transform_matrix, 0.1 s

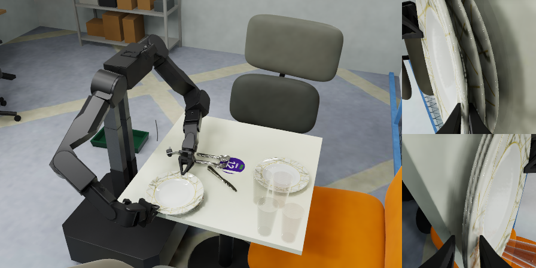R 290 -401 22, 27 83 -48, 16 45 88, 23. L 317 -173 46, 8 -85 -53, -2 53 -85, 7. Camera 880 -1459 1221, -29 77 -56, 94 35 0
right matrix: -0.949 0.163 0.269 0.290 0.315 0.452 0.835 -0.401 0.015 0.877 -0.480 0.022; gripper: 0.023
left matrix: -0.997 -0.018 0.079 0.317 -0.077 0.527 -0.846 -0.173 -0.027 -0.850 -0.527 0.046; gripper: 0.007

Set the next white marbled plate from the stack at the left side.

right matrix: -0.955 0.138 0.263 0.292 0.297 0.448 0.843 -0.396 -0.001 0.883 -0.469 0.028; gripper: 0.024
left matrix: -0.996 -0.009 0.085 0.322 -0.079 0.481 -0.873 -0.159 -0.033 -0.877 -0.480 0.050; gripper: 0.000
